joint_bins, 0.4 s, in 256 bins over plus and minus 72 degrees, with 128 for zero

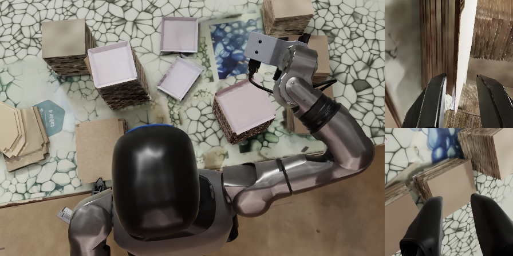R joints 31 -108 -65 -29 16 63 71, 262 -283 231, 49 -13 -86, 76 -41 50, 21. L joints 63 13 8 -24 -96 25 -38, 80 169 57, 96 -20 -21, 22 0 98, 21. Camera -48 -30 948, 25 -4 -97, -17 -99 0

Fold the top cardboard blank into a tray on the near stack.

128 128 128 128 128 128 128 65 129 129 129 127 127 128 128 0
